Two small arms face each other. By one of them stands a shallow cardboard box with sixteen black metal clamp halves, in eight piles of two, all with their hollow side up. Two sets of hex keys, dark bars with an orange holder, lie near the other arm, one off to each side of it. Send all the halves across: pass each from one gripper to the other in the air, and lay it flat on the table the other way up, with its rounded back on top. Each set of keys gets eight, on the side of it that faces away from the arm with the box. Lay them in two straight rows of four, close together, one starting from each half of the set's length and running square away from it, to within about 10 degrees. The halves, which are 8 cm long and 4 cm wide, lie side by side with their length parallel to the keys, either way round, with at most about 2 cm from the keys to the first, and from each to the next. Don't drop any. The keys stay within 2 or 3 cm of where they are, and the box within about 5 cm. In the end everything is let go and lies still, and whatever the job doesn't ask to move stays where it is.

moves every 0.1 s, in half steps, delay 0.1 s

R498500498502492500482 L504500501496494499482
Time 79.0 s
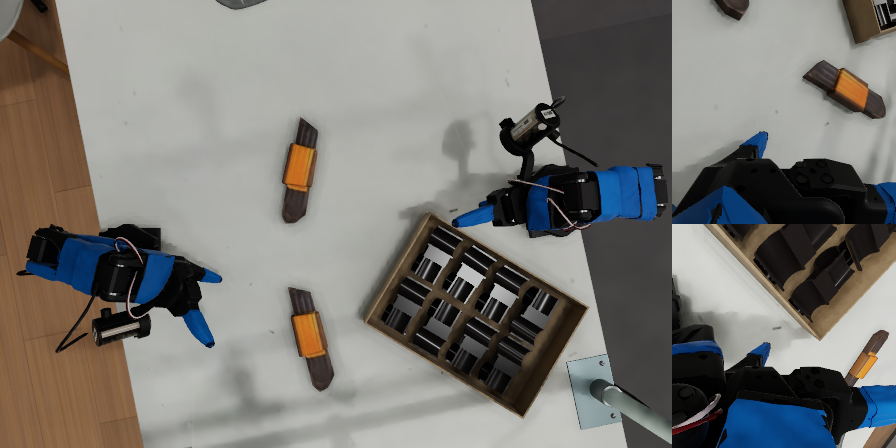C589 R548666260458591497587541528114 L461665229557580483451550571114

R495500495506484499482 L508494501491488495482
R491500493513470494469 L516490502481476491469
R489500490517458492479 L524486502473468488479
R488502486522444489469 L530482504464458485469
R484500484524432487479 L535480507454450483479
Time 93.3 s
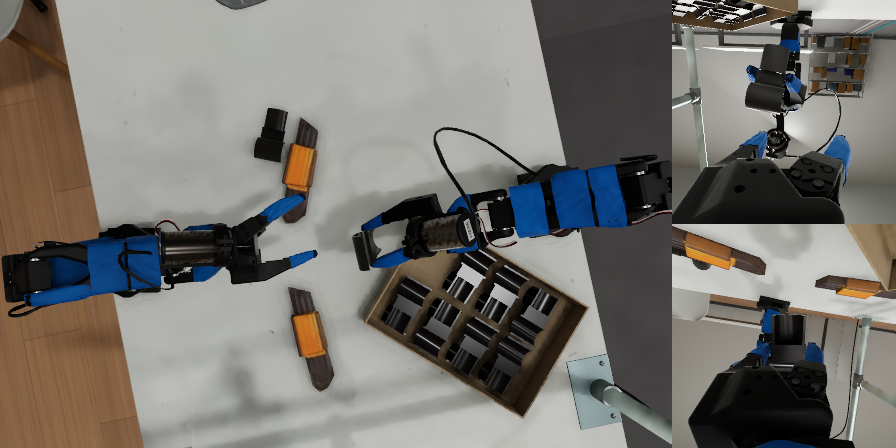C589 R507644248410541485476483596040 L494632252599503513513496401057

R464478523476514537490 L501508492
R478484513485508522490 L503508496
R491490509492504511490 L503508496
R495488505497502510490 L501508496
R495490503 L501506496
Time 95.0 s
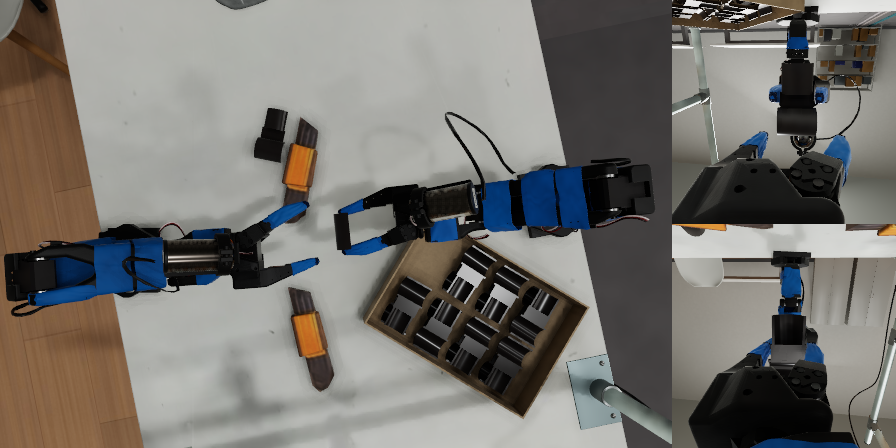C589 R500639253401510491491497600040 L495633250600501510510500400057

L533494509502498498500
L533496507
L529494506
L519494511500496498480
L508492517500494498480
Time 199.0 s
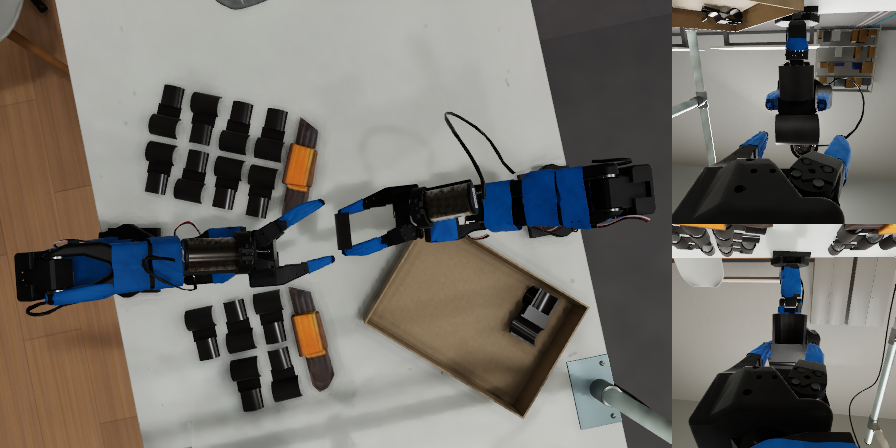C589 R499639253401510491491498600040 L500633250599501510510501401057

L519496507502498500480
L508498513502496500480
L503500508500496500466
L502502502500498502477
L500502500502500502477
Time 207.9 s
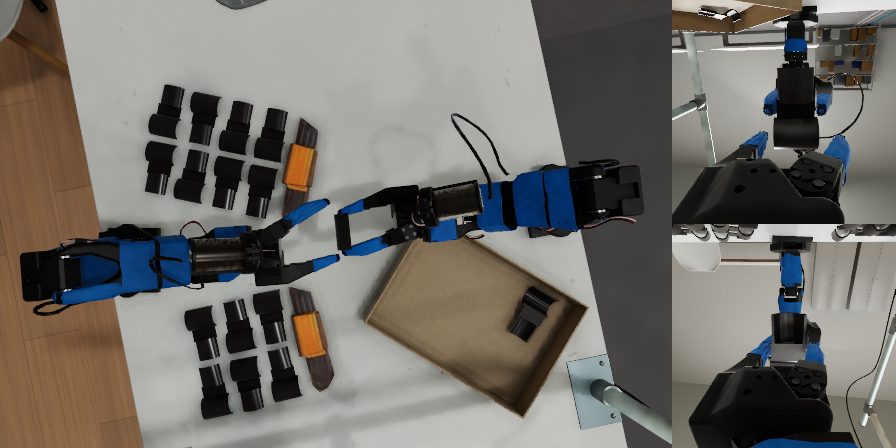C589 R499639253400500491491498600040 L502634251599501510510502401057

L506494511500496498481
L503496508502496498467
L502498502502498500476
L502496502502500500477
L502496500502500500477
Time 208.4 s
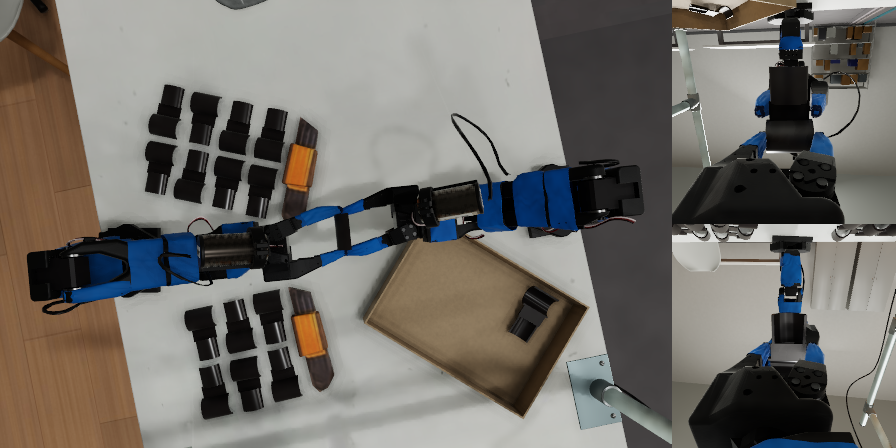C589 R499639253400500491491498600040 L503633252599500512512502401041

R500498500500500500514 L502496500
R500500502500500498511 L502494500502500498490
R504500503500500500508 L500492500
R508508501 L496488501501500494490
R520514491499496490500 L486492488500504498490
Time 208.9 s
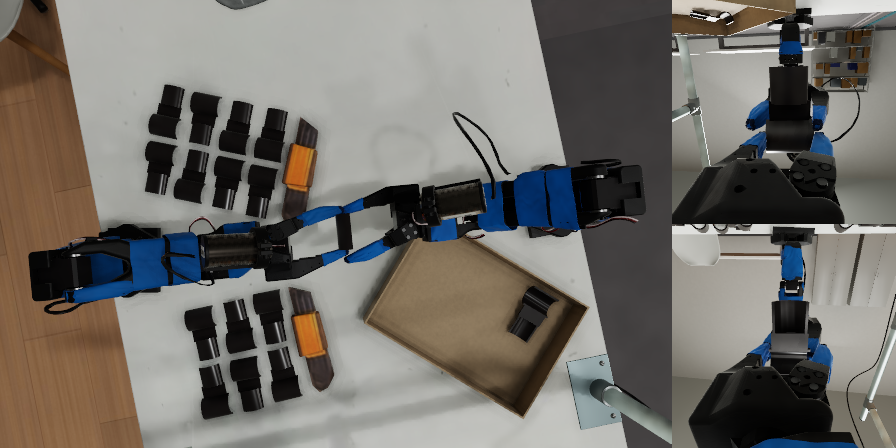C589 R499636253400496491491498600049 L503634252599502513512503401041

R533524481497492481500 L477498476499508504490
R548532450497478465500 L469512447497520518490
R556536423499468453500 L463524420498532530490
R575534402502456444500 L453534396500542542490
R593540392508448432500 L443544382505550551490
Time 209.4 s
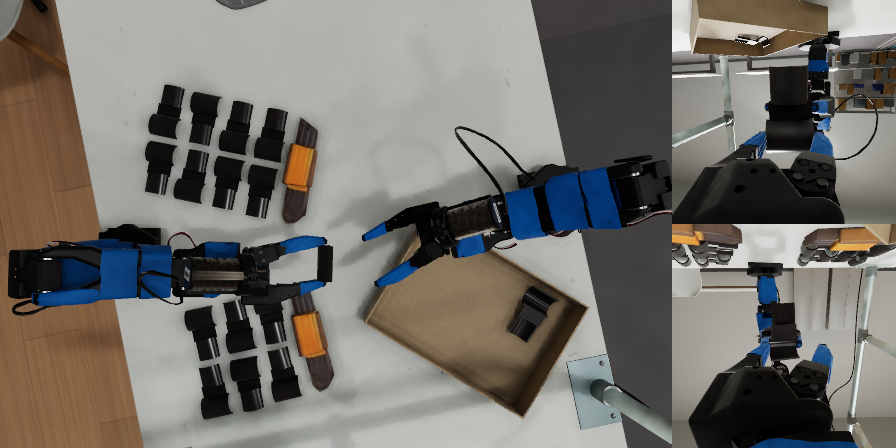C589 R509642243405521476475500597049 L496637240598519496495503400041

R618542396519444426500 L419550379513560561490
R635544405530440421500 L400552380521564564490
R644546430543442427500 L386550396529568561490
R648552453557444432500 L375554415540568558490
R636548480561452442500 L373556443549568554490
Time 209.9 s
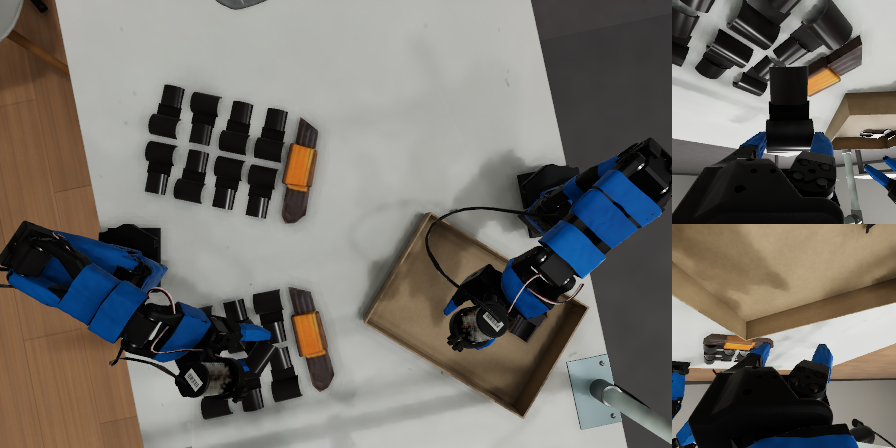C589 R542654219461581456434508575049 L472653209555573460439503421041

R624542498563456457500 L374554465554564546490
R597536512557464472500 L389548486553558536490
R578530520549468481500 L405542500551552526490
R548520515534482491500 L428532508540540516490
R529512512521490495500 L444526512533532511490
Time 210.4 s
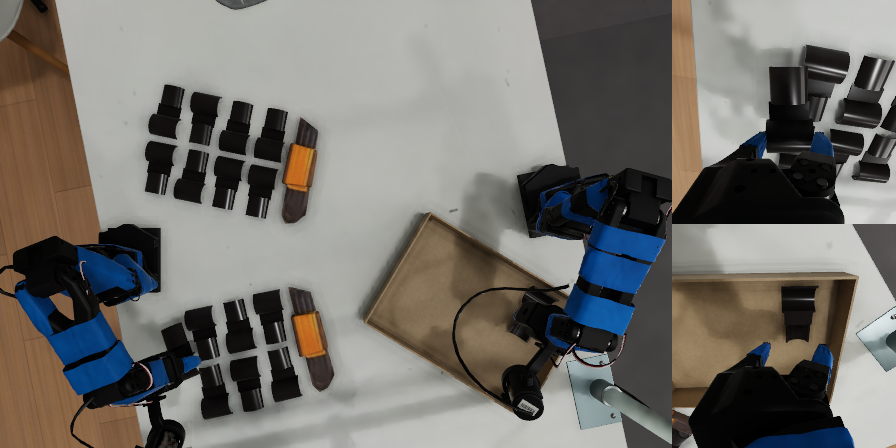C589 R567664219497600493414501550049 L443666203507599487406502465041

R515506510512498498500 L467516507521520505490
R507504507508500499500 L485508506512508502490
R505504507506500499500 L493502503
R503504507 L496500501
R503504507506502499500
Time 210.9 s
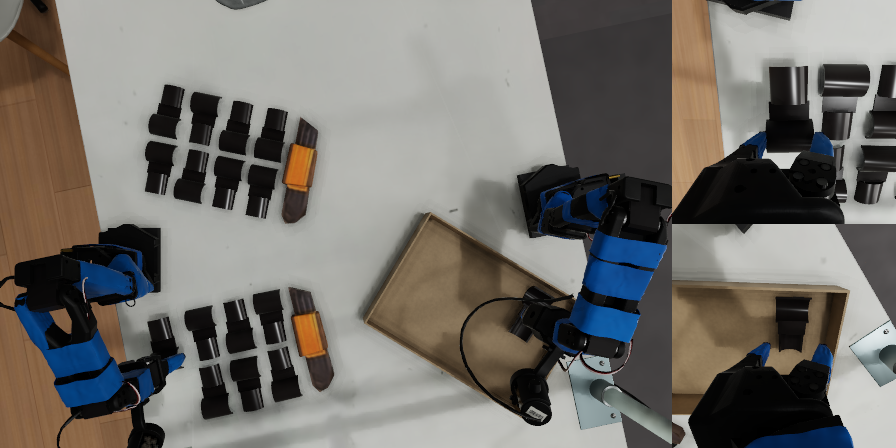C589 R570664219499600498412500548049 L437669204503600499403502478041

R505504507506502499500
R503504507
R501502504
hold
hold
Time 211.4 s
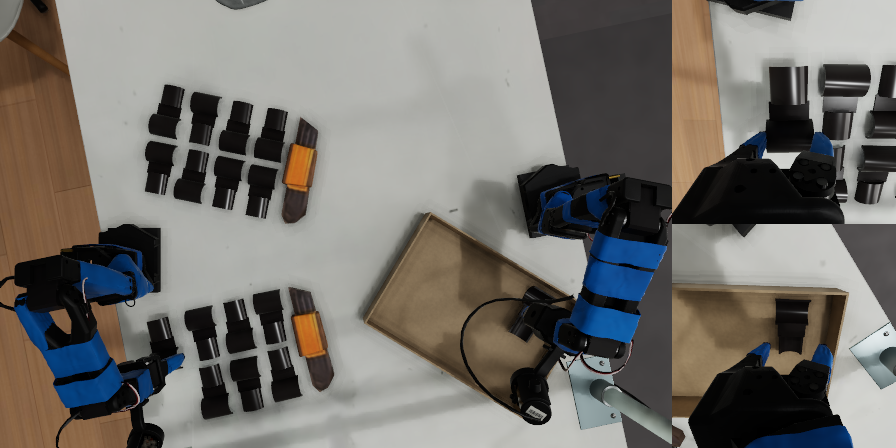C589 R570665220499600499412499548049 L437669204503600499403502478041

R500510500 L500506502500502500490
R500518500 L500508500500504500490
R500530500 L498518502
R500540500 L500524502
R502542502 L499526504
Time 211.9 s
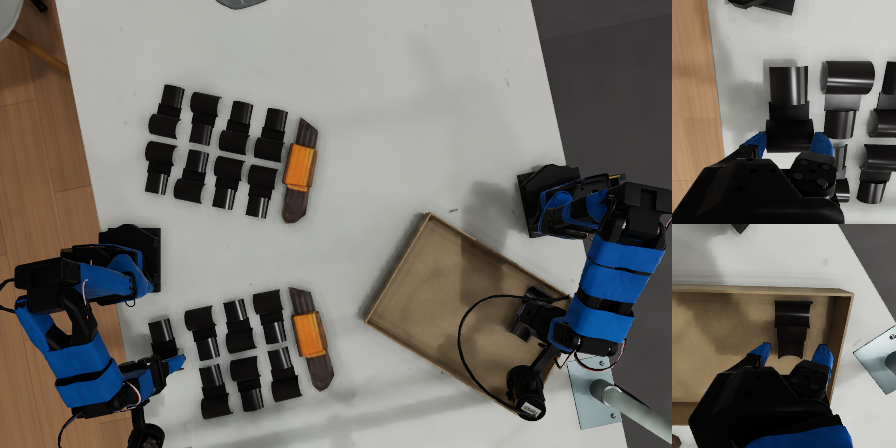C589 R570669220499600500412499548049 L437671203503600498402502478041

R501540504 L500526502
R504528503500498500495 L500520502
R506516499500498500495 L500514500
R507506493498500500491 L496508499500502500514
R507500495498500500494 L494504501500502500506
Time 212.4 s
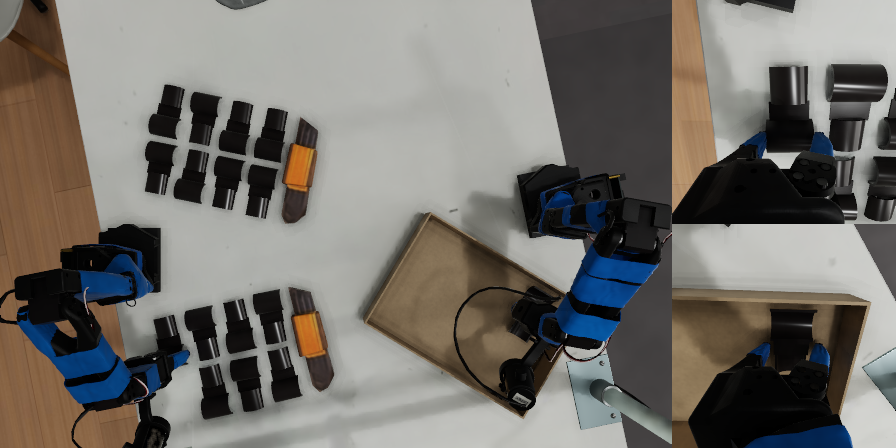C589 R571676220499600500412499548045 L436676204503600499402502478042

R503498494498500500475 L496500501
R501498496498500500478 L497500504502500500500
R500498498498500500479 L499490504502498500500
R500496498498500500479 L502478500
R500484498498500500479 L515468496488490498500
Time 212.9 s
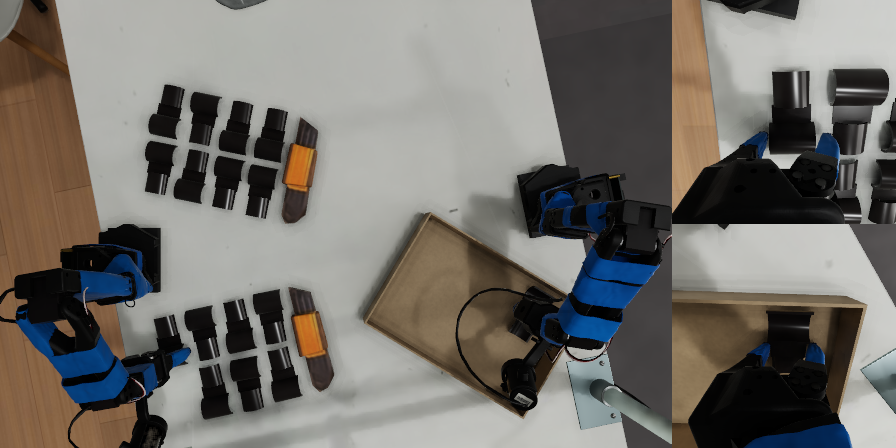C589 R571676220499600500412499548040 L435675205502600501402502479047

R500472498 L527462492479482495500
R497456493 L549466495469470491500
R495446491494502501490 L565474495460460486500
R482446485481508503490 L587474503449450476505
R468448481471512506490 L603472513446442468505
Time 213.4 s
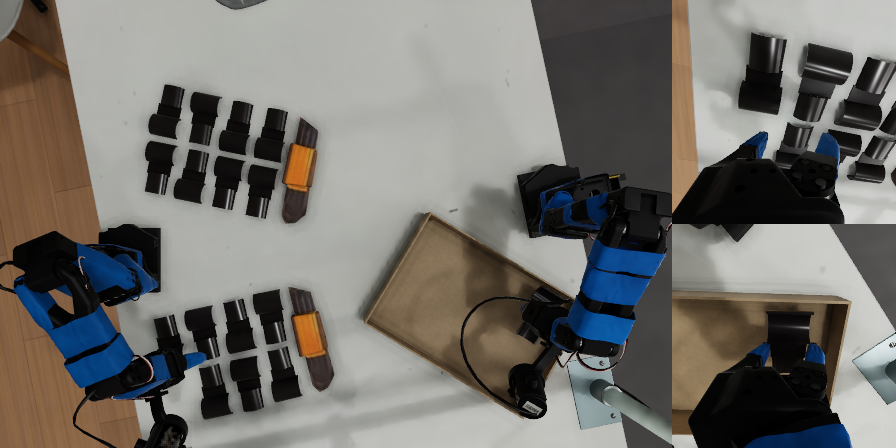C589 R571668220499600501412499548040 L448665203515596475412501453048

R439454477456522512490 L616468535446438456510
R417460472444528520490 L619466554449434446507
R389460484435536533490 L616468580456430439505
R375460500437542543490 L607468597465432436500
R359454526439550558490 L589470610477436438500
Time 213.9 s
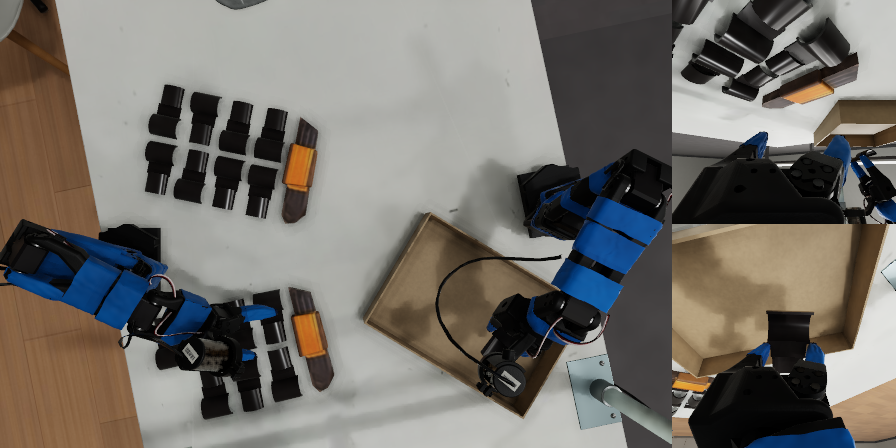C589 R551657215476589461427510567040 L479655217575555463456501410057

R350450545443554570490 L574474618484438441500
R353452575456556576490 L553476609494448447500
R363454595468558580490 L538476599499456453500
R383458608481556576490 L522480572501470466500
R402466615492554568490 L513484552503478476500
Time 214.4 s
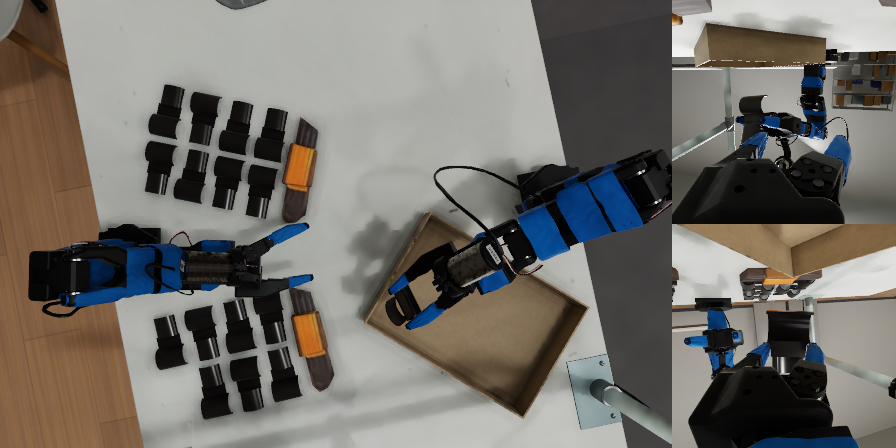C589 R514644231413529460460507591040 L494648245600507503503500400058

R430474603498544554490 L504494527504490488500
R448476589503538545490 L501498510503496496500
R468478556503524533490
R483484534503514519490
R494488515503506510490
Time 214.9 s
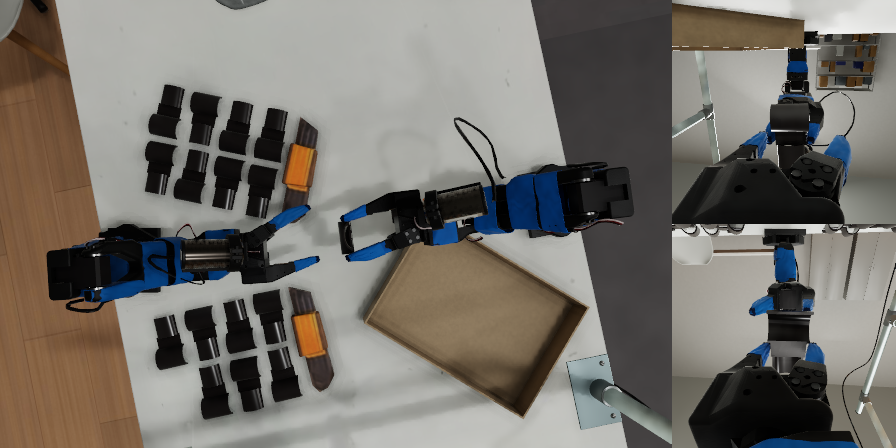C589 R500640252401493489489500599040 L495646249600500509509500400058

R497486508503504508490
R497488504503502507490
R497488504503502507490
R497488504503502507490
R497488504503502507490
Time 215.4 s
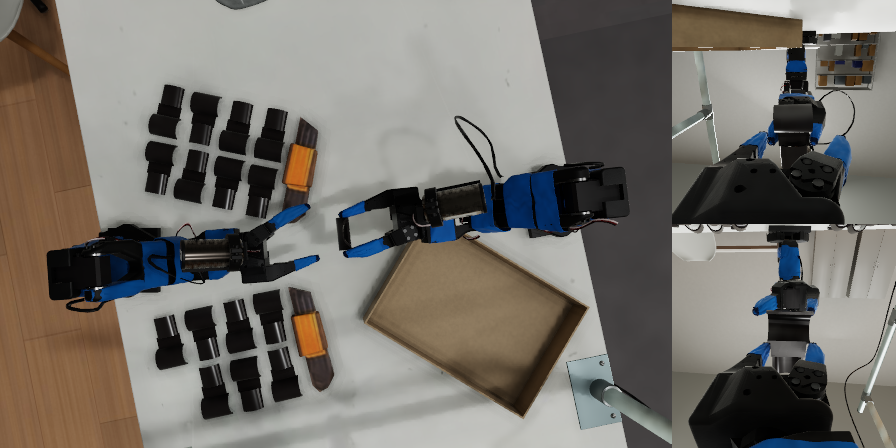C589 R500639253401492490490500600040 L495646250600500510510501401058

R499492504
R500494502
R500496500
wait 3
L506498501498500498500
L514498500496500497500
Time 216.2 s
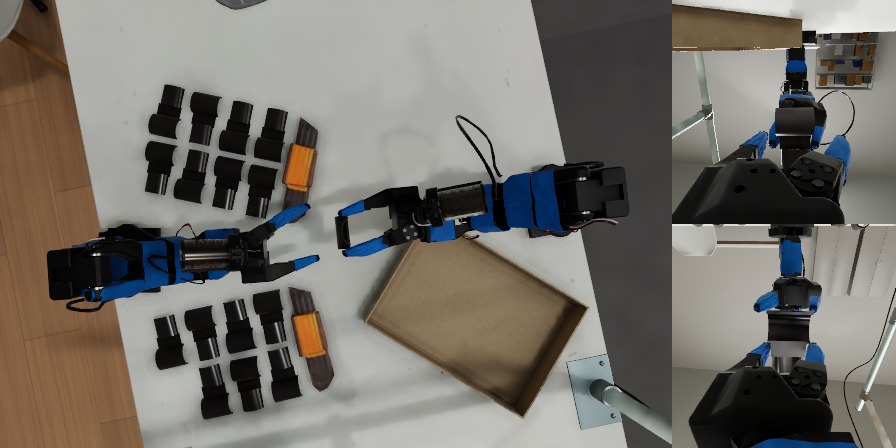C589 R500638253401490491491498600040 L495646250599500510510501401058

L526498502
L534500503496500499500
L536500503
L532500503
L519500507498498500480
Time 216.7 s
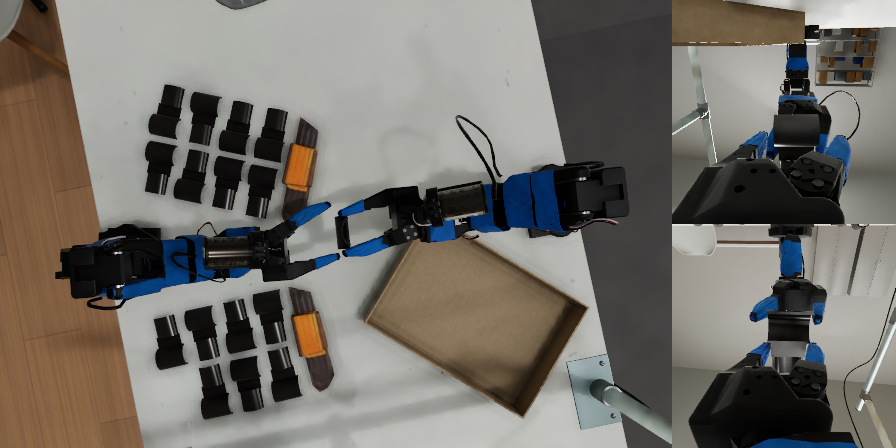C589 R500638253401490491491498600040 L501646250599497510510500401058

L508500513498496500480
L503502510498496502466
L502502502498498502477
L502502500498500502477
L502504500498500502477
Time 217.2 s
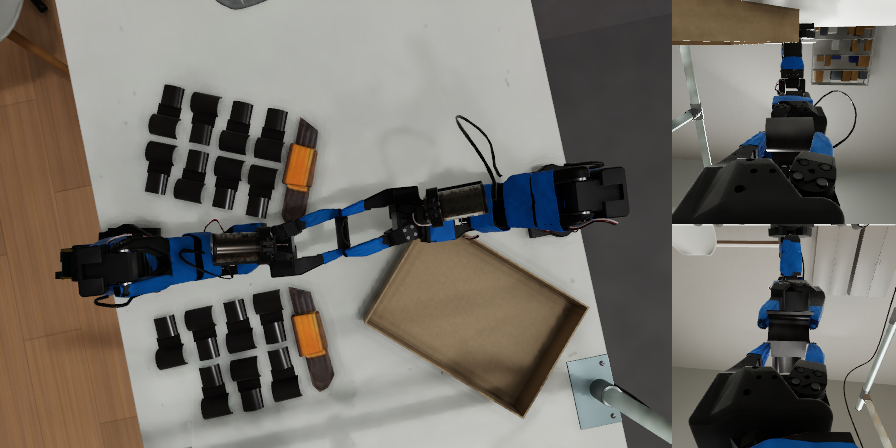C589 R500638253401490491491498600040 L503645252599497512512500401041

R500498502500500500514 L502500500
R500500502500502500510 L502498502
R504500503500502500508 L500498502498500498490
R508510503 L496488499501500492490
R523516505500500484500 L488490488500504498490
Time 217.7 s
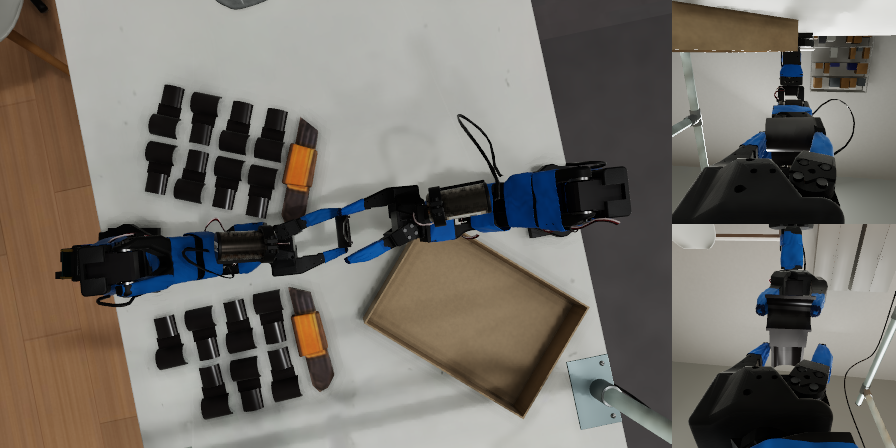C589 R500636253401486491491498600049 L504647252599500512512500401041

R538528504498500469500 L479494475500508502490
R552528504500500447500 L474504446500520516490
R542522502501500454500 L484504455500516514490
R548516501501498452500 L483504449500520514490
R542524500500500456500 L487502464498514512490
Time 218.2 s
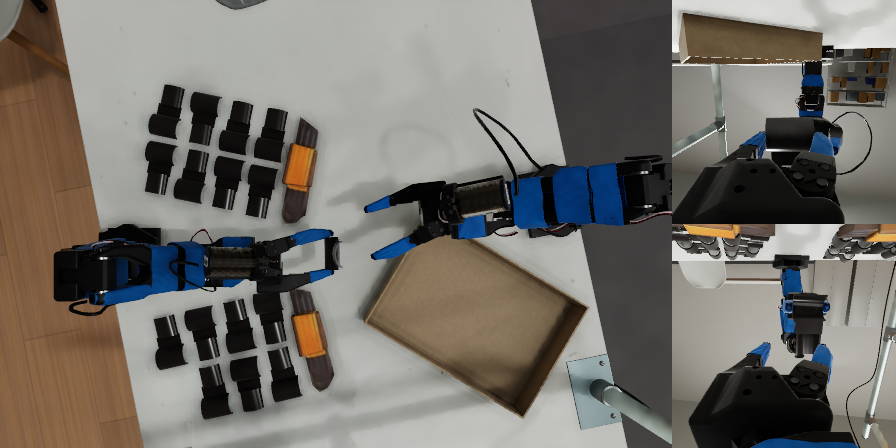C589 R509640254402517492491498600049 L499648244599510502502500400041

R550516501500500445500 L476508430502530527490
R542516500499500449500 L480504444503524521490
R554508502501502437500 L471508421504534525490
R558520504502504430500 L442522388513552548490
R552518504501504437500 L417526362522566560490
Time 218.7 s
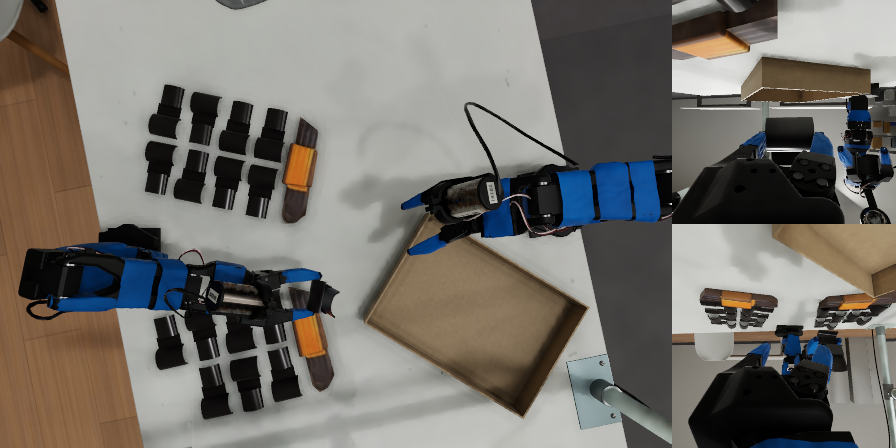C589 R521645255422563494491499600049 L492654226589539478477500403041

R528514500499502464500 L399524378532568559490
R508508499498502488500 L385524390538570556490
R502506498499502494500 L377524413543568549490
R504508499499502494500 L374526433550566544490
R504508499499502494500 L383526460552560534490
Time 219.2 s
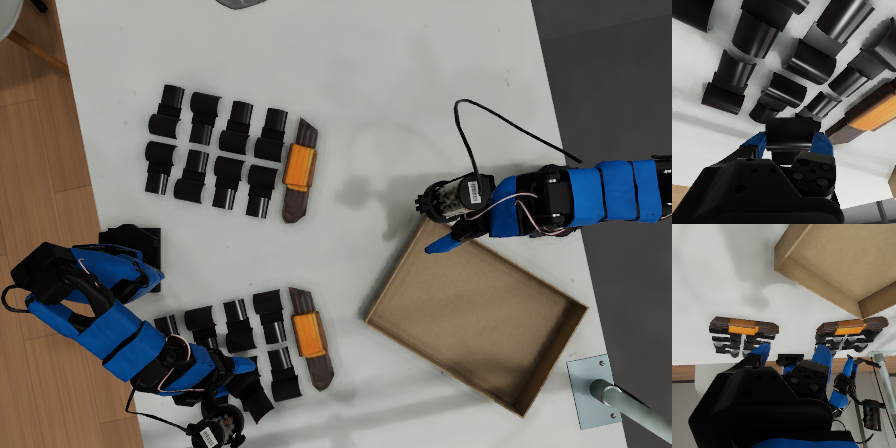C589 R526646256436576495492500600049 L463663198531588464423501437041

R504508499499502494500 L392522476549554525490
R504506499 L415518489542544516490
R502506498 L432514494533536509490
L458506498519522505490
L476502498510512501490
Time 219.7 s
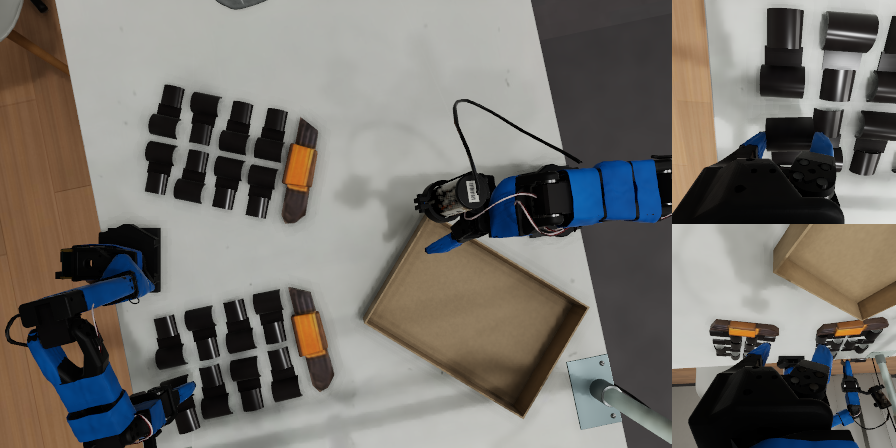C589 R526647256437577495493501600049 L441669193504600495404502472041

L490500499502506500490
L494500497
hold
hold
L498502498496504499490
L497506495494508499490
